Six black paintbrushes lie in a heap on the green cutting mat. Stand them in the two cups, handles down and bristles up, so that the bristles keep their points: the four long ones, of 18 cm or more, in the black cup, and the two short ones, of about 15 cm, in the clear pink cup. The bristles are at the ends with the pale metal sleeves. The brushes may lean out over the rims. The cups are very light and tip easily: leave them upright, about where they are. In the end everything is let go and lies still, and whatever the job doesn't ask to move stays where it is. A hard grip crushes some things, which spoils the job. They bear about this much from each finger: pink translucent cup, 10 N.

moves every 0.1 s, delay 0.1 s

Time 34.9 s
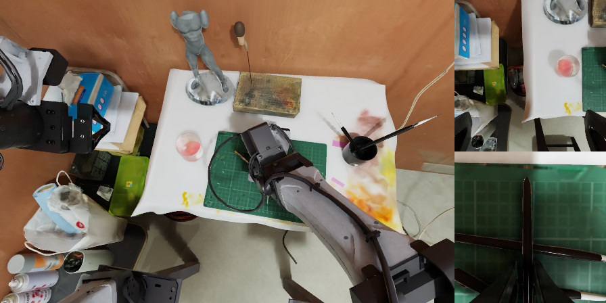C568 R520653303505592539599501485016 L436582301506588547599501486098

hold
R500500500500500500484
R500500500500500500484
R500500500500500500494
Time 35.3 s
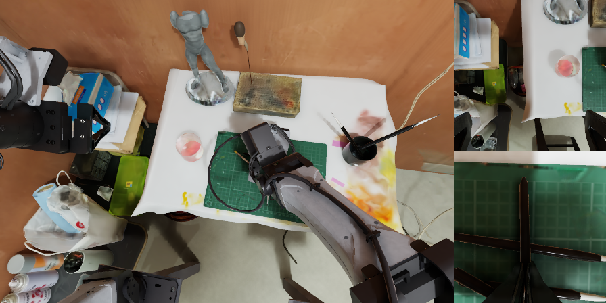C568 R520653303505592539599501485005 L436582301506588547599501486098

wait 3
R500490499
R500480500
R506469498499497497496
R511459496498494495496
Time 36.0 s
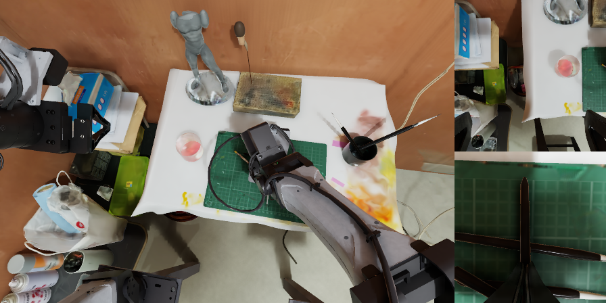C568 R521653302506593537599500486004 L436582301506588547599501486098

R518455496498489492496
R524458494497485489496
R530467490494481487496
R533473487492479485496
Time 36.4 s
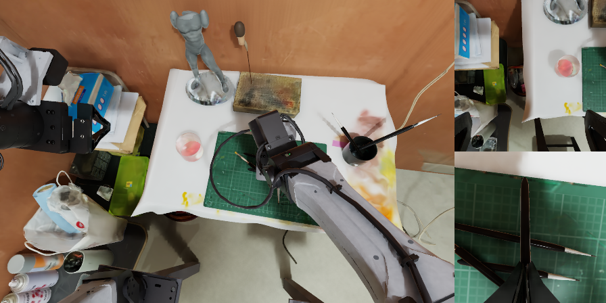C568 R526644301508593535600493495004 L436582301506588547599501486098

R534473487492477484496
R533471488492476484496
R533470490492476484496
R534469490492476484496
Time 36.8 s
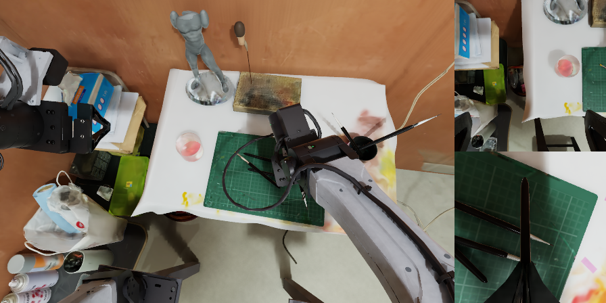C568 R536640298514595528597481517004 L436582301506588547599501486098

R535470489492476484496
R535471487491475484496
R535471488490475485496
R535471490490475485496
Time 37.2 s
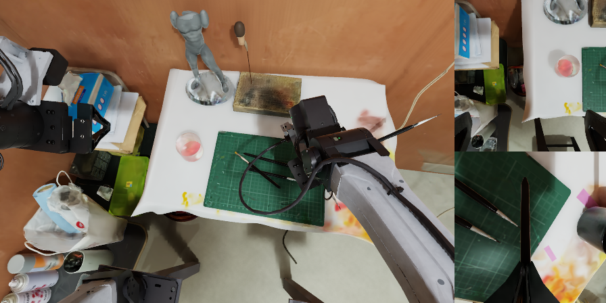C568 R546635295521595522587472540004 L436582301506588547599501486098

R535472493489475486496
R535472495489475486496
R535473500488475486496
R535477503487475486496
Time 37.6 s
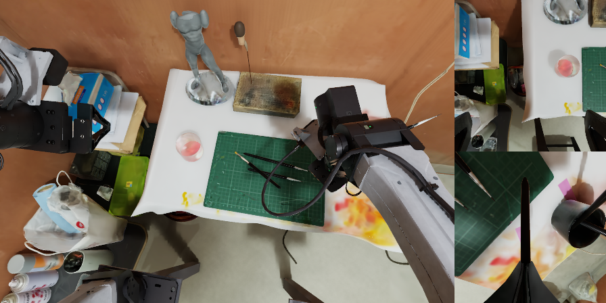C568 R556630294527595518573468561004 L436582301506588547599501486098

R535481506485476487496
R535486507483476487496
R535486507482476487496
R534485507482475488496
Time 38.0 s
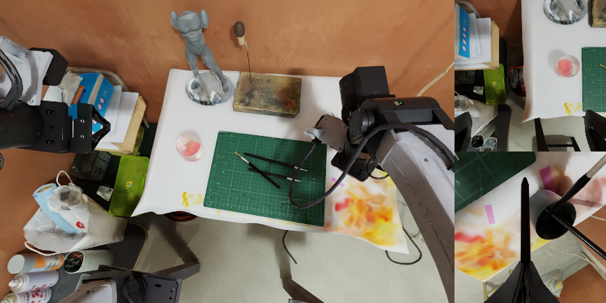C568 R567626298534593514554469578004 L436582301506588547599501486098

R534484506481476488496
R535484506481476489496
R533485505481478489496
R529486502482480491496
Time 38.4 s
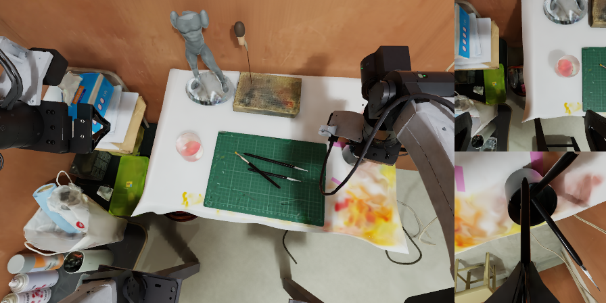C568 R577623303540591509533477591004 L436582301506588547599501486098

R524487501483482492496
R515489497487487494496
R513490496489490495496
R512491495490492495496
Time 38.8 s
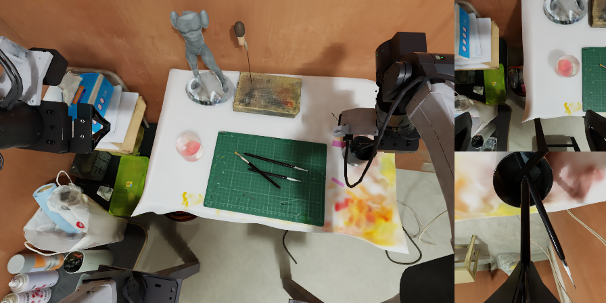C568 R584621306545589505518486597004 L436582301506588547599501486098

R513491497491493495496
R513491497491493495496
R511491497491493496496
R511491497491494496496
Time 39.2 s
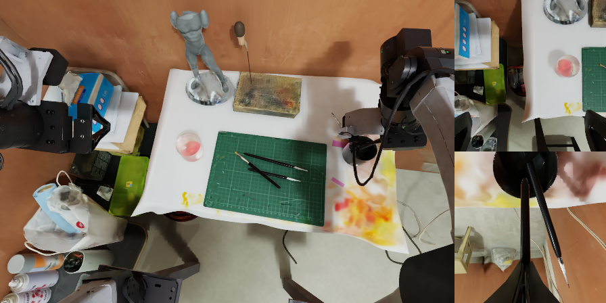C568 R587621307547588503510491599004 L436582301506588547599501486098

R511491497492494496496
R509492495493496496496
R506493494494497497496
R504493494495499497496
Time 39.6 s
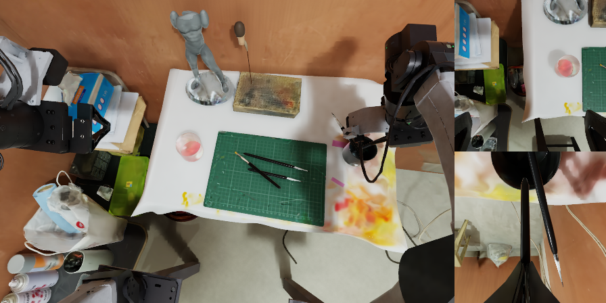C568 R589620307548588502505495600004 L436582301506588547599501486098

R503493494496499498496
R503493494496500498496
R503493494496500498496
R503495495497500498496
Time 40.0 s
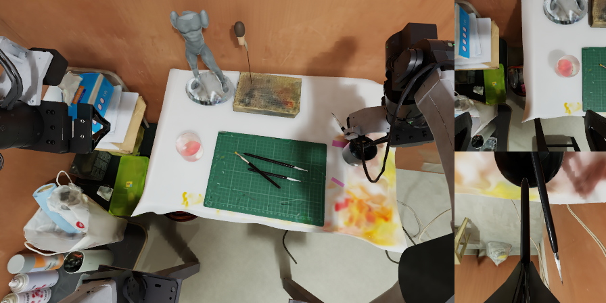C568 R590619307549587501504497600004 L436582301506588547599501486098

R502498495
R501500497
hold
hold
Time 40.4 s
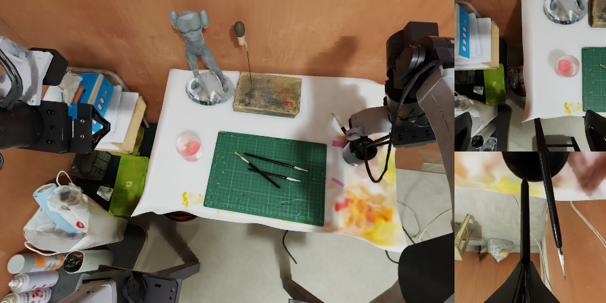C568 R590618306550586499504499600004 L436582301506588547599501486098

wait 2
R495514504
R491528507
R491529507
R489532507
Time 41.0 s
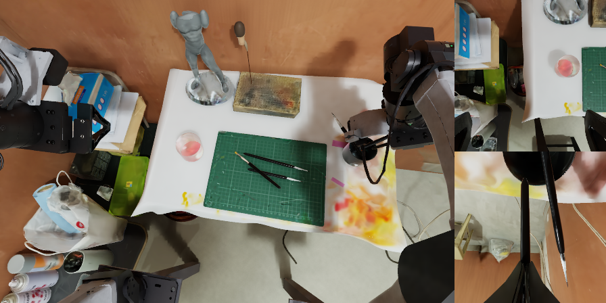C568 R590622306550586497504501600004 L436582301506588547599501486098

R487528509503501500496
R488523507504501500496
R489522506504501500496
R490520505504502500496
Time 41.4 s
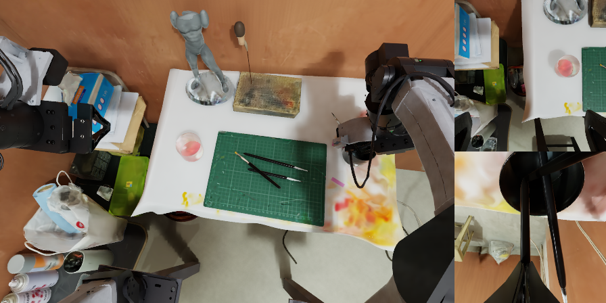C568 R587630306550587496503502600004 L436582301506588547599501486098

R491518504504502500496
R492514504503501500496
R492513503
R492512502
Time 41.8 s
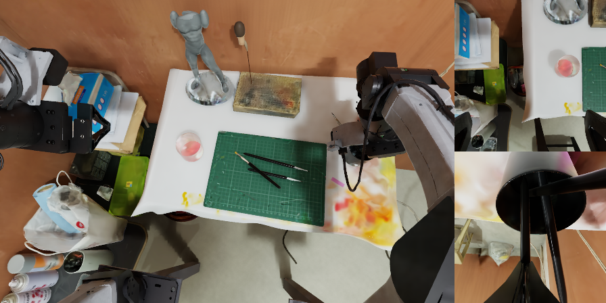C568 R586634307550587497504501600004 L436582301506588547599501486098

R492513501
R492512501
R493511501
R493511500
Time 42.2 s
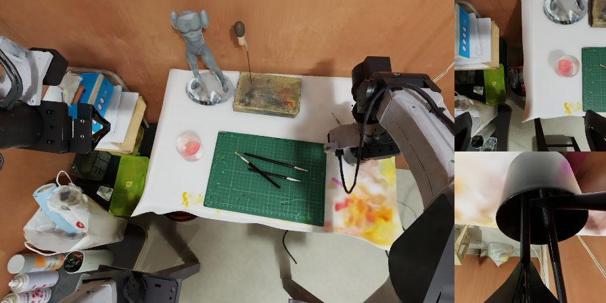C568 R585636306550587498504501600004 L436582301506588547599501486098

R494510500502501500514
R495507500502501500513
R495504502502501500511
R495503502
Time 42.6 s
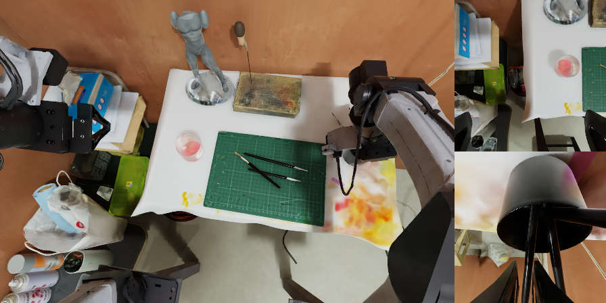C568 R584638306550587497504501600016 L436582301506588547599501486098

R495503501
R495503501
R496503501
R498503500
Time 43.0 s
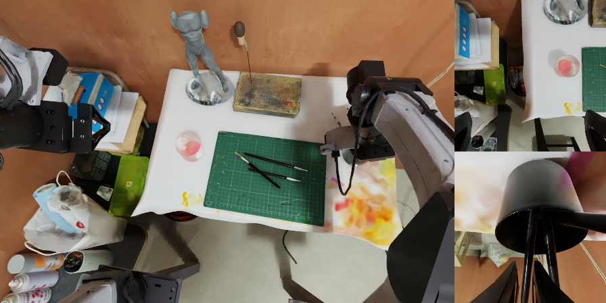C568 R583638306550587498504500600016 L436582301506588547599501486098

hold
hold
hold
hold
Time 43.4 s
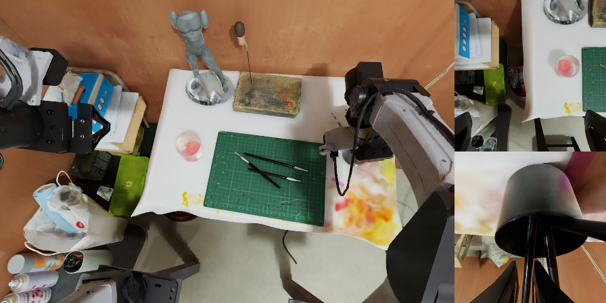C568 R583639306550587498505499600016 L436582301506588547599501486098

hold
R487487499501501503500
R474475499502503506500
R460473498503504510500
R452474498505506514500
R457481493503507515500
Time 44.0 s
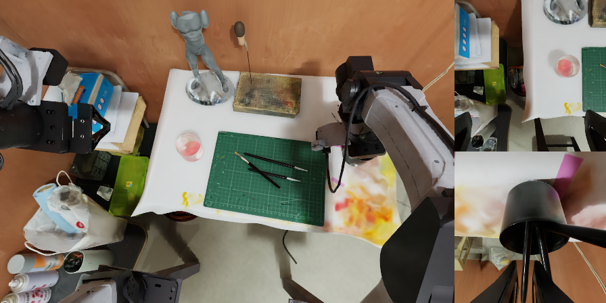C568 R576635307547588499506498600016 L436582301506588547599501486098

R457487491503508517500
R455490493505509518500
R451494494505510519500
R448498494506510520500
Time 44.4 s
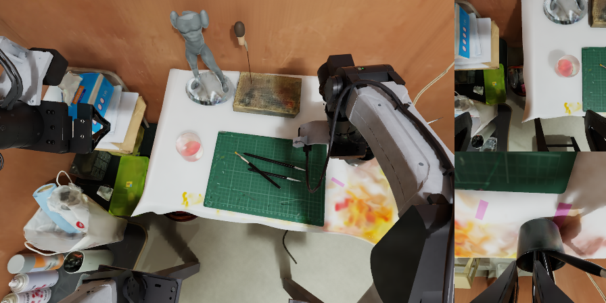C568 R563635306535594498512498599016 L436582301506588547599501486098

R448501494505510520500
R450504493504510519500
R460501497505508516500
R464500499505507515500
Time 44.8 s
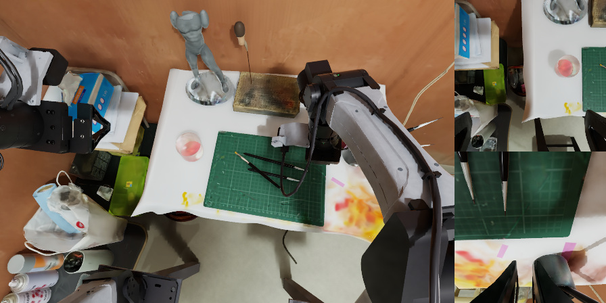C568 R550639304522598497520499598016 L436582301506588547599501486098

R469498501505507514500
R470497502505506513500
R473496502505505512500
R476495501504504511500
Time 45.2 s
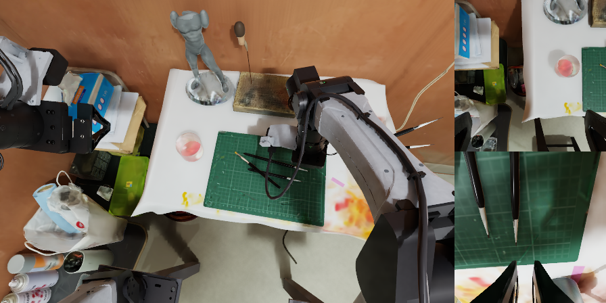C568 R542642303513599497526499597016 L436582301506588547599501486098

R479494501504504510500
R481492502504503509500
R482492502504503509500
R483492502504502509500
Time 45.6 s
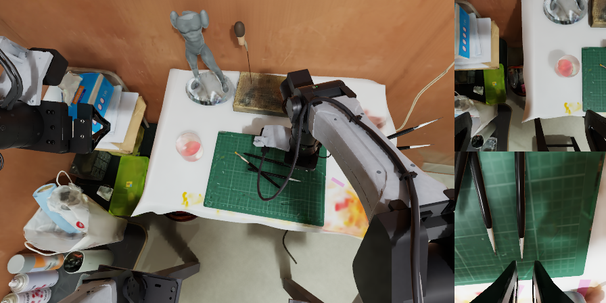C568 R538643303508600498529500596016 L436582301506588547599501486098

R483493501503502509500
R486492501503502508500
R488490502503501507500
R490490501503501506500
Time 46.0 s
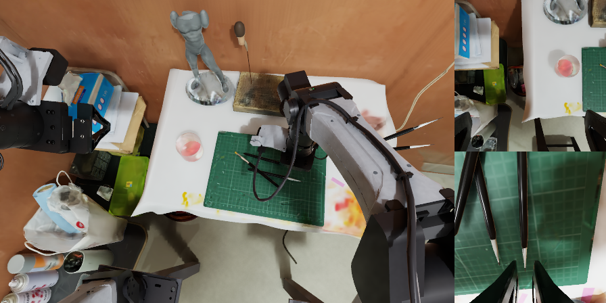C568 R535644303504600498530501595016 L436582301506588547599501486098

R491489501503501505500
R492489501503500505500
R492489501503500505500
R494490501503500504500
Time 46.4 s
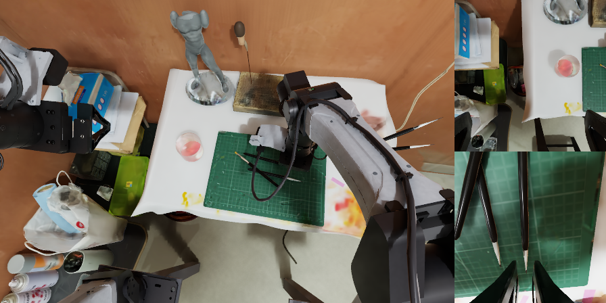C568 R534644303503600499531500595016 L436582301506588547599501486098

R496493501502500503500
R497498500
hold
hold
